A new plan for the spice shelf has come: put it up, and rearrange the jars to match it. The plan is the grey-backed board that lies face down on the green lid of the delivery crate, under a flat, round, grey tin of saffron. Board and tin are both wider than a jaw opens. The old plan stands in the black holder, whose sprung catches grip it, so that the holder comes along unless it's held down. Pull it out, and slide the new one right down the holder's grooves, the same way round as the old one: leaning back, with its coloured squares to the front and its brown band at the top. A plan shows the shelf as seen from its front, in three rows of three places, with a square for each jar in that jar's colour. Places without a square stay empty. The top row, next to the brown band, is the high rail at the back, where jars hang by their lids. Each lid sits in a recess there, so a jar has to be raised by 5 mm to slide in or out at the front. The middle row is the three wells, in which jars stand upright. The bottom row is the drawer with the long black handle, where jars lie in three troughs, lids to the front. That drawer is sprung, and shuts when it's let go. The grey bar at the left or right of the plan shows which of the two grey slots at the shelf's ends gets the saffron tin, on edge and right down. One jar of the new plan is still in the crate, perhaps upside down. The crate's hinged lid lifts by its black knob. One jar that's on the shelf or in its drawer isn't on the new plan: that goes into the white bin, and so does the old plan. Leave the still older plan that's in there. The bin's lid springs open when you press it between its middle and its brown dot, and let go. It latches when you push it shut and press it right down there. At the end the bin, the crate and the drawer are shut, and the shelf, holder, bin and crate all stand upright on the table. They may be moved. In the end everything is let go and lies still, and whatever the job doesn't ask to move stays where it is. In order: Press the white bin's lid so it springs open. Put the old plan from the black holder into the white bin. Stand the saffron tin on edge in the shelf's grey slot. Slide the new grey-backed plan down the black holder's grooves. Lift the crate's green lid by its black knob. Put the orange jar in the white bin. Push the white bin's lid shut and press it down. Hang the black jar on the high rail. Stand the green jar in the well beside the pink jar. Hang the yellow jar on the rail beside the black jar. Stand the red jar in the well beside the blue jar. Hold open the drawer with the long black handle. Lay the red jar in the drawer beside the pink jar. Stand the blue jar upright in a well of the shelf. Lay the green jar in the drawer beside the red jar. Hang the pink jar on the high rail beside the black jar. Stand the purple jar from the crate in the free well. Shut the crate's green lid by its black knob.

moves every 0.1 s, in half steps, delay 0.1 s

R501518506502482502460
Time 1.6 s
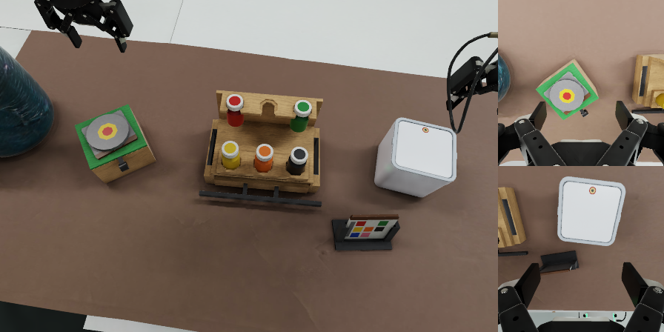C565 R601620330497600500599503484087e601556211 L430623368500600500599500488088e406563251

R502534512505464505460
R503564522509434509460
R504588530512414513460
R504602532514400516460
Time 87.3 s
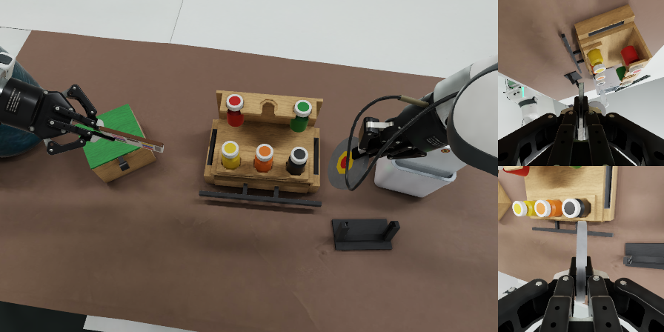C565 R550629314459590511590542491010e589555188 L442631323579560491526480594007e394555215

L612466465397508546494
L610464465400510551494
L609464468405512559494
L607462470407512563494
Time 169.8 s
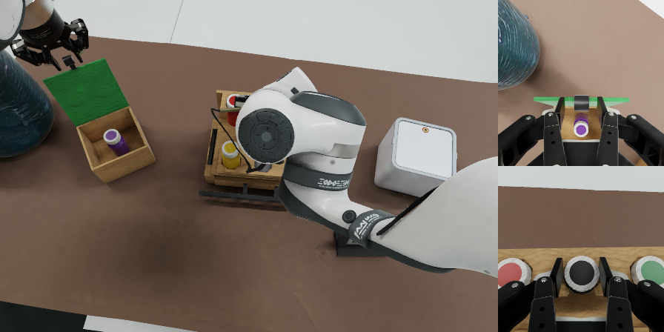C565 R514651360508571570599500489048e585568233 L404638374487597523588501548045e402558240

R500496500
R502492502
R504492499
R506494499
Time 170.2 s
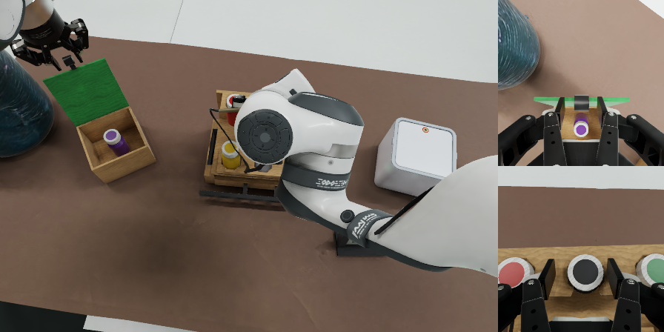C565 R513651360508571570599501488058e585568234 L404638374487597523588501548045e402558240

R506496499
R506496499
R506496497
R506496497
R504482483
R502466467
R524456450
R546452435
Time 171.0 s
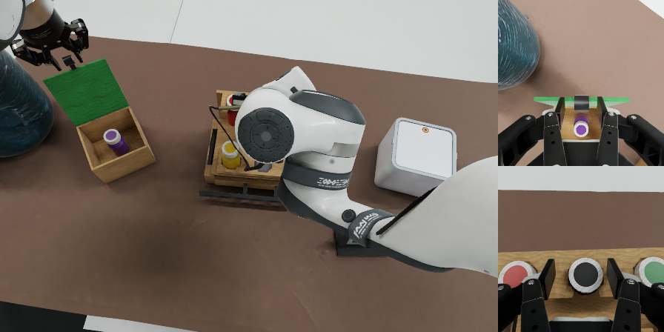C565 R513648360507570571599502488058e585567232 L404638374487597523588501548045e402558240

R582468431
R610482433494500499500
R613496441494500497500
R606504446494500497500
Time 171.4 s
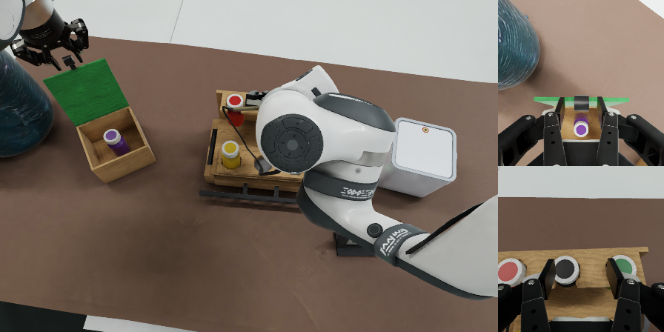C565 R522642356507569572599502488058e588562224 L404638374487597523588501548045e402558240

R571506454492500497500
R539508461492500499500
R518506467492500499500
R509506473492500499500
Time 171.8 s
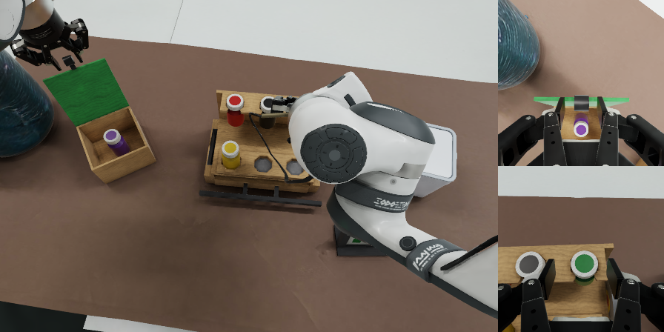C565 R532642352508569572599501488058e591559217 L404638374487597523588501548045e402558240

R507506477492500499500
R507506479494500499500
R506504481
R506502485
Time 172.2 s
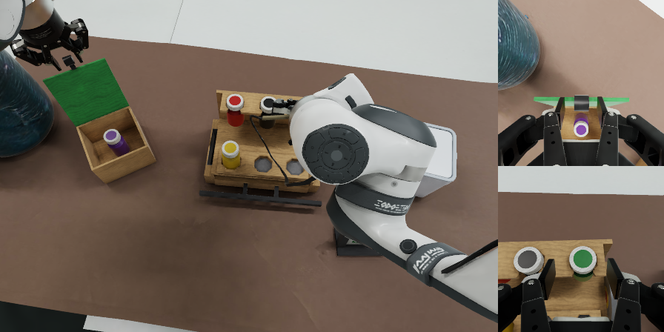C565 R532643351508570571599501488058e591559216 L404638374487597523588501548045e402558240

R503500490
R501498496
hold
hold
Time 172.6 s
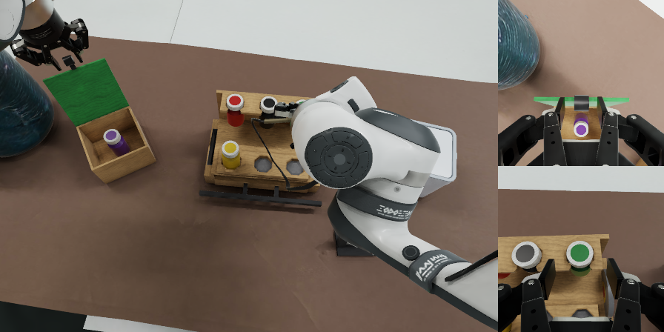C565 R533643349508571570599501488058e591558215 L404638374487597523588501548045e402558240

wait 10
R498502502
R498502502
R498502502
R498512512
R497520523
R498530534
R500536544
R501536554
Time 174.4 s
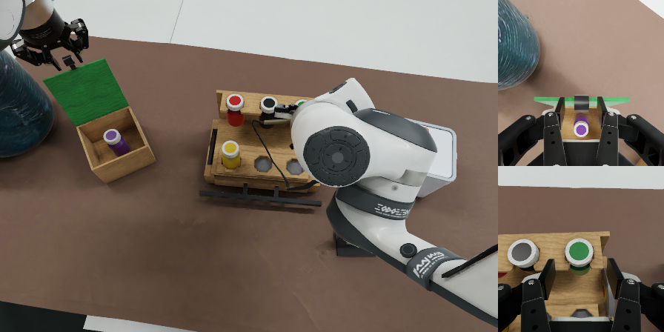C565 R533645350508572569599500488058e591559217 L404638374487597523588501548045e402558240

R502536558
R498524549
R494512535506498503500
R493502525506498503500
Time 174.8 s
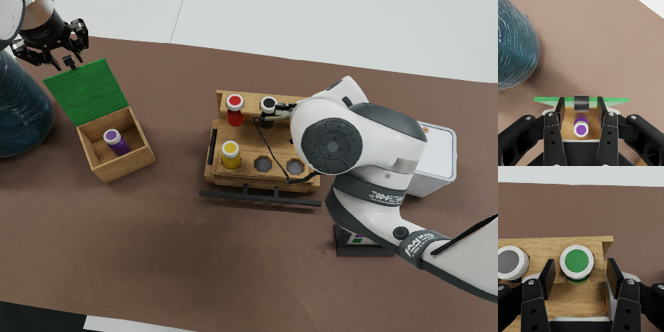C565 R534651355509573568599499487058e591561222 L404638374487597523588501548045e402558240

R494494519506498503500
R494494517506498501500
R496494515506498501500
R496498513506498501500
